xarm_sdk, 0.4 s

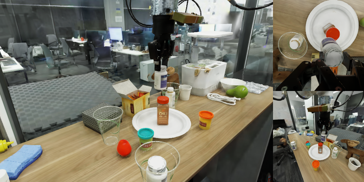R 647 -73 218, 2 2 -100, -6 100 2, 39. Camera 298 433 368, 64 -68 -37, -74 -67 -4
arm.set_servo_cartesian([646.8, -73.5, 218.4, 178.7, 1.0, -176.8])
arm.set_gripper_position(402)

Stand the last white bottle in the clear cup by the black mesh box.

arm.set_servo_cartesian([660.1, -0.2, 214.7, 180.4, -0.1, -176.9])
arm.set_gripper_position(0)
